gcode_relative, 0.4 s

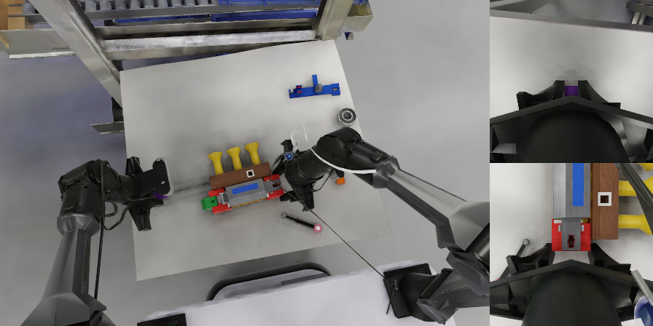R 293 -36 24, -5 37 -93, 100 7 -3, 50. L 319 259 26, 0 -26 -97, 100 7 -2, 16. Camera 161 84 750, 27 -6 -96, -19 -98 1

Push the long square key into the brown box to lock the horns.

T1 G91 G1 X0.0 Y0.0 Z0.0 A0.0 B0.0 C0.0 S7.5
T2 G91 G1 X0.1 Y-1.7 Z0.0 A0.0 B0.0 C0.0 S0.0
